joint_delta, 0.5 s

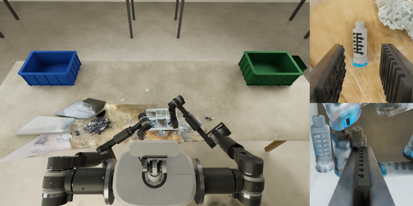R joints -50 88 50 -76 18 111 -62, 513 -166 29, 4 -17 -99, 99 16 1, 0. L joints -110 -104 151 -95 -12 116 -138, 410 74 42, -1 0 -100, 95 -31 -1, 25. Camera -146 1 1275, 57 -1 -82, 0 -100 1

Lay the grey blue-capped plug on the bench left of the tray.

R501511516519489504534500 L512512508519510468507499
